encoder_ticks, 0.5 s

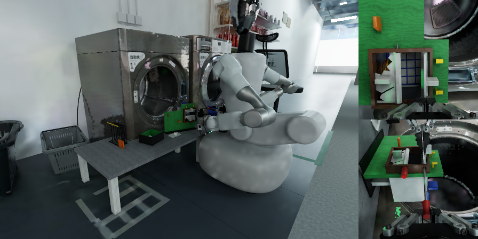R joints -110 38 13 123 -67 -3 31, 300 -99 402, 80 59 0, 0 -1 100, 14. L joints -69 79 159 -120 -84 10 23, 329 59 402, 90 -44 5, -4 2 100, 3. Camera -569 1156 758, 67 -68 -29, -71 -70 1
802,2486,2193,3443,1288,2009,2403,14,1265,2947,3860,682,1087,2161,2311,3

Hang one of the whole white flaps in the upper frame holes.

829,2509,2166,3446,1272,2003,2375,0,1265,2947,3860,682,1088,2160,2310,0
